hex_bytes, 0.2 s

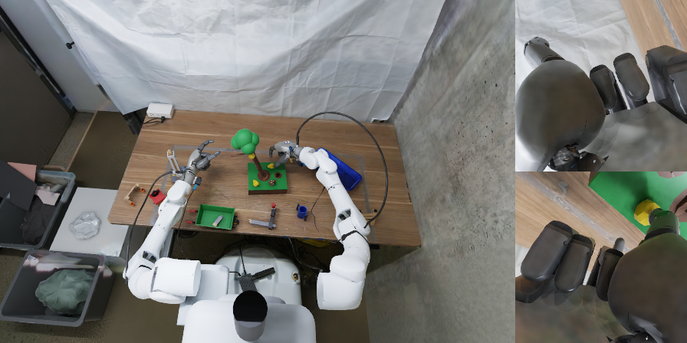R 103 1207 789, -31 95 -7, 25 1 -97, 48, tips -34 -138 236, -31 -196 238, -7 -141 131, 15 -145 126, 32 -145 125. L -173 1099 778, 92 -4 38, -33 42 84, 95, tips -60 109 237, -62 219 236, -17 134 146, 1 139 144, 16 149 121. Camera 1299, 2 86 51, 100 -2 0

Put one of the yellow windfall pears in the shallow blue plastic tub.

7F880187D7FB7CD7C7775800800800800800800800800800800800800800800800800800800800800800000800800800800800800800800800800800800800800800
